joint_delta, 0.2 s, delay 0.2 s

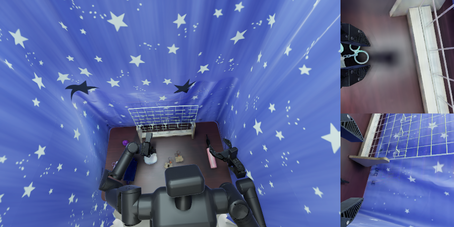R joints 50 -26 -33 -151 -38 30 14, 371 -276 255, 87 35 -34, 37 -93 0, 108. L joints -22 39 -30 -99 106 70 67, 396 212 13, 23 -4 -97, -17 -98 0, 42. Camera 7 35 1316, 49 0 -87, -5 -100 -2

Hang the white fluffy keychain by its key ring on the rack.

L499500500497500499500472
